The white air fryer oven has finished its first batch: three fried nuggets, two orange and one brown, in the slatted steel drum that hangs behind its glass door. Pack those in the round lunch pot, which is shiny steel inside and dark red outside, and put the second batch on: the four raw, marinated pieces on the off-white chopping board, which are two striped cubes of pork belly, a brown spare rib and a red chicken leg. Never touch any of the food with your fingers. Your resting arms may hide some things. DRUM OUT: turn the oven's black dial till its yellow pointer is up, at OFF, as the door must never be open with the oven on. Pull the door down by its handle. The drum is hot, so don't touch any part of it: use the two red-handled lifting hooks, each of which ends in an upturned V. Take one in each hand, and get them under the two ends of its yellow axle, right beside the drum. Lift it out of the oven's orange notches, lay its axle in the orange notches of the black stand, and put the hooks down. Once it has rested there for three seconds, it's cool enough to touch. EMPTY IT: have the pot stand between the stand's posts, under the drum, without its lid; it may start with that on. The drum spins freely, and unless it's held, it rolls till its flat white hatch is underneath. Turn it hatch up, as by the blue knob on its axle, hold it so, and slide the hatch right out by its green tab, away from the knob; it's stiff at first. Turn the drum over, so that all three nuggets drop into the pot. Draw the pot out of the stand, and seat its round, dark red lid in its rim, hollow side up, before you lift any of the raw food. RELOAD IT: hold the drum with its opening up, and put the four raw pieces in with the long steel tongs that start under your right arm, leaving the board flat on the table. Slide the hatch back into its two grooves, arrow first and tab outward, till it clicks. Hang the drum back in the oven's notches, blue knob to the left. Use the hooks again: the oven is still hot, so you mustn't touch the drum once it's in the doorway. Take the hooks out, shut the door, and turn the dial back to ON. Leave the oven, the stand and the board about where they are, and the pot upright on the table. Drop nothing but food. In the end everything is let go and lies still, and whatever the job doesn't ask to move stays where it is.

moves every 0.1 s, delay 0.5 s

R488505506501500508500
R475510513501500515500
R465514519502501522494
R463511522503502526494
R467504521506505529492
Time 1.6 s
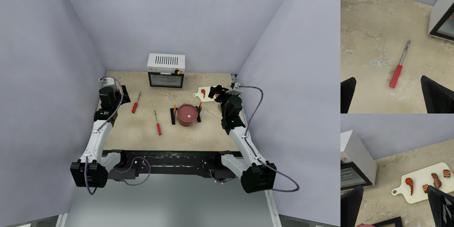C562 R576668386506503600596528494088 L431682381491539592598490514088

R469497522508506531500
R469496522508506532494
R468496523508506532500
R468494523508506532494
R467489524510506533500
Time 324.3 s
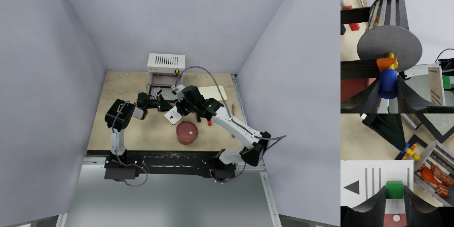C562 R518682358452570553574499567022 L511704371599500510502401486023

R546481509499515499490
R546480509499514499490
R545481509499514499490
R544483509498514498490
R544493510497514498490
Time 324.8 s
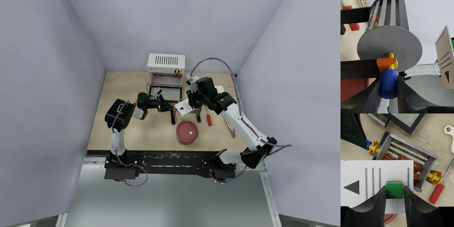C562 R535674366464570562586499551022 L511704371599500510502401486023

R544502512496514498490
R544509512496514498490
R537520510496512498490
R530529509497510499490
R526538509498508499490
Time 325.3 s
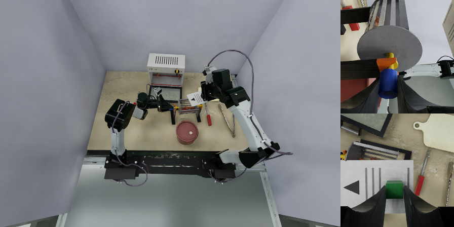C562 R552665373477568570595500532022 L511704371599500510502401486023

R524543508499508499490
R520537508502507500490
R516531509505505500490
R512520508505504500490
R508517507505503500490
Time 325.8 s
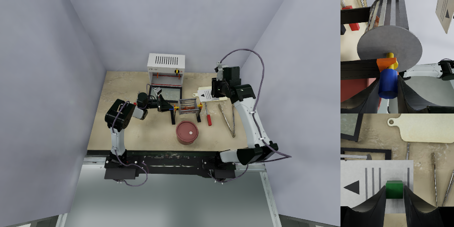C562 R568671378491571570599499514022 L511704371599500510502401486023

R505515506505502500490
R504517503504501500490
R505516501503501500490
R505512501503501500490
R501507500503500500490
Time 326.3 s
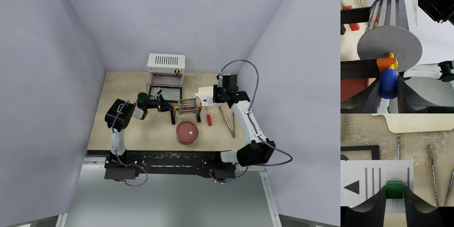C562 R575686380497573568600499506022 L511704371599500510502401486023

R497505498
R494504497502498500490
R493504496502497500490
R492505495501497500490
R494504495
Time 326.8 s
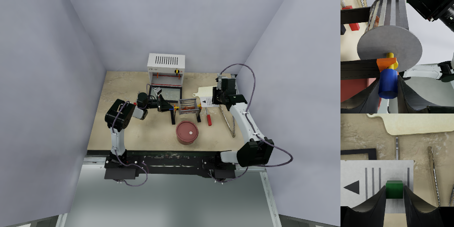C562 R576693381498572569600499504022 L511704371599500510502401486023

R496503495
R498503495
R498503495
R498503495
R498503495
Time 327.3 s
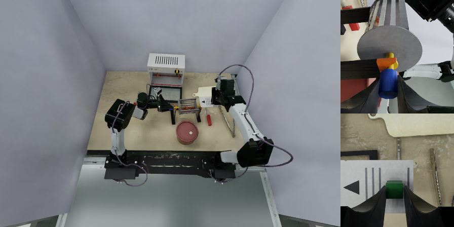C562 R574694382497571570600499506022 L511704371599500510502401486023

R498503495
R498503495
R498503495
R499502495
R499501497
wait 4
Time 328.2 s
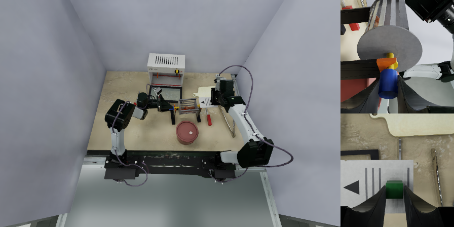C562 R574694381496571570600499506022 L511704371599500510502401486023

R500501499500499498490
R500500499500499496490
R500499500501499496490 L500500500499500500490
R502499500501499497490 L500500500497500500490
R503499500 L500500500497500500490
R504499500 L500500500497500500490
R504499501
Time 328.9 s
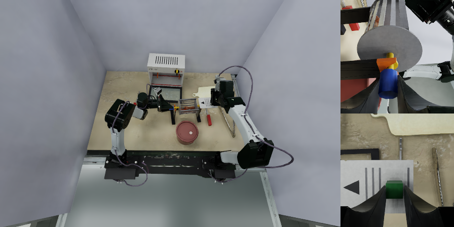C562 R573694381496571571600499507022 L511704371599500510502401486023

R504499501
R504500501
R503500501
R504500500
R504500500
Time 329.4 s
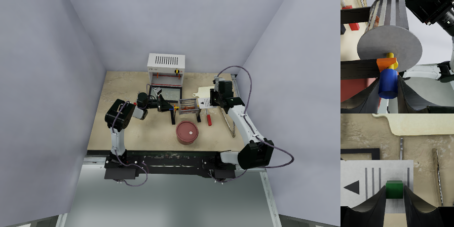C562 R572694380496570571600498508022 L511704371599500510502401487023

R504500500
R504499500
R504499501
R503499501
R503499500
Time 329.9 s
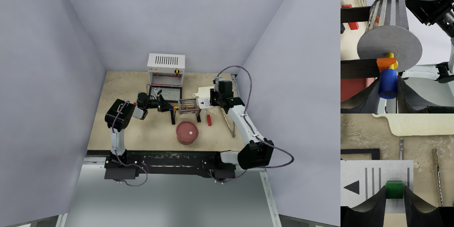C562 R572694381496570571600498508022 L511704371599500510502401489023

R503499500
R503499500
R503499500
R503499501
R503499501
R503499501
R502499500
hold
R498499500
R495499499500499500490
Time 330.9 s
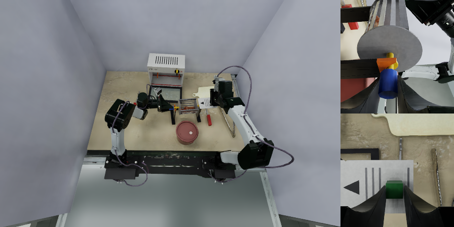C562 R573694380496570571600497508022 L511704371599500510502401489023

R492500499500498500490
R490500499500497500490
R489500498500496500490
R489500498500496500490
R492499499
R491500499
R490500498500497500490
R491500498
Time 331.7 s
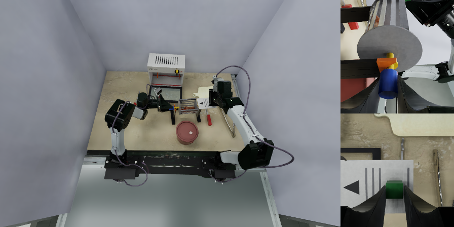C562 R571694380495570571599496510022 L511704371599500510502401489023

R493500499
R494500499
R494500499
R495500499
R495500499
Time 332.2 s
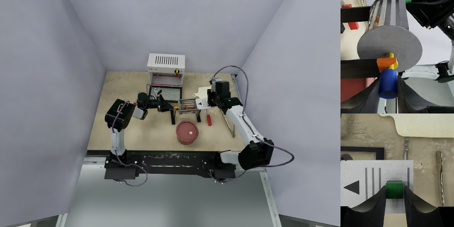C562 R569694380494570571599495513022 L511704371599500510502401489023

R494500499
R495500499
R495500499
R495500499
R495500499
R495500499
R495500499
R495500499
R495500499
R496500499
R497500499
R497500499
R497500499
R497501499
R497500499
R497501499
R497500499
R497500499
R497501499
R497500499
R490501498499500502490
R483503498499501503490
R477503497498501504504
R476504497498503505500
R475504498498504504514
R474503498498504502508
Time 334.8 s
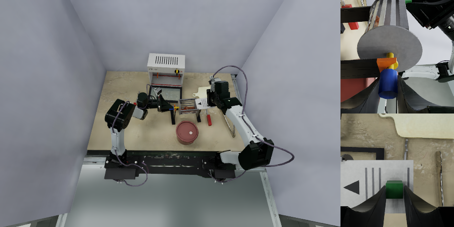C562 R568694380495570571599494513022 L511704371599500510502401489023

R471502498499504501506
R475501500499507499500
R486499502500508498500
R491498504500509498500
R495498504500510497500
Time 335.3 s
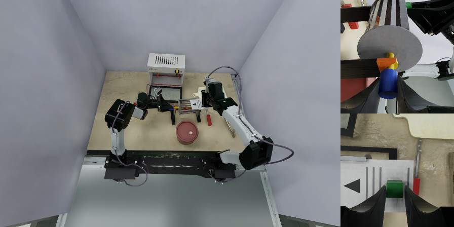C562 R558695378490570571599498516028 L511704371600500510502401488023

R494499504500509497500
R494499503500508497500
R501500503500508497500
R500500503499506498500
R497500503499505499500
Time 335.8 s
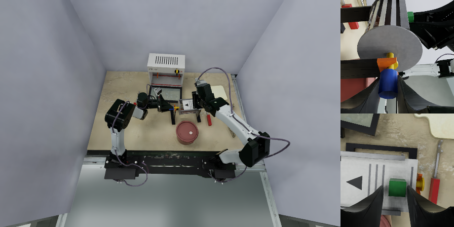C562 R546695377488570570598499518031 L511704371599501510502401489023

R495500503499504499500
R493500502499503500500
R490500501
R489500501
R491500502
